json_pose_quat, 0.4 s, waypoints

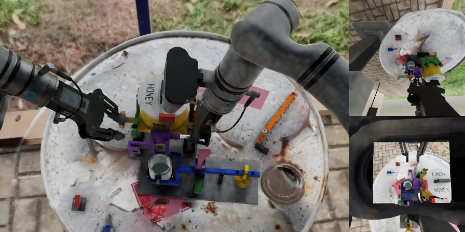R 395 8 126, 2 25 -97, 100 -3 1, 5. L 374 145 190, -3 -70 -71, 100 -4 0, 27. Camera 12 29 846, 51 2 -86, 4 -100 0
{"right": {"position": [0.395, 0.008, 0.126], "rotation": [0.083, -0.712, -0.690, -0.096], "gripper": 0.005}, "left": {"position": [0.374, 0.145, 0.190], "rotation": [0.265, 0.668, 0.639, -0.274], "gripper": 0.027}}

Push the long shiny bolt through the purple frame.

{"right": {"position": [0.395, 0.018, 0.126], "rotation": [0.084, -0.712, -0.690, -0.096], "gripper": 0.000}, "left": {"rotation": [0.265, 0.669, 0.638, -0.273]}}
